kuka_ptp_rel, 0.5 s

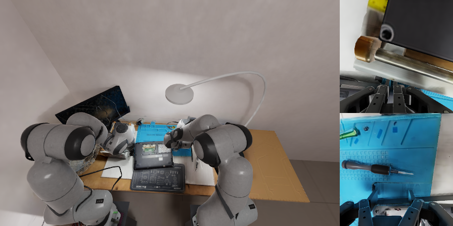R joints 14 23 9 -137 18 165 93, 478 -94 18, 4 17 -98, -100 -2 -5, 66. L joints 10 12 -17 -155 21 169 -135, 409 222 26, 7 0 -100, 96 28 7, 10. Camera -84 -49 1086, 65 0 -76, 4 -100 3

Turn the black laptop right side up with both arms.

R: PTP_REL {A1 -1.35, A2 -3.21, A3 -0.70, A4 -0.85, A5 0.69, A6 -3.97, A7 -0.23}
R: GRIP(66.2)
L: PTP_REL {A1 2.03, A2 -2.37, A3 -5.55, A4 0.63, A5 -12.19, A6 -2.90, A7 6.92}
L: GRIP(9.8)
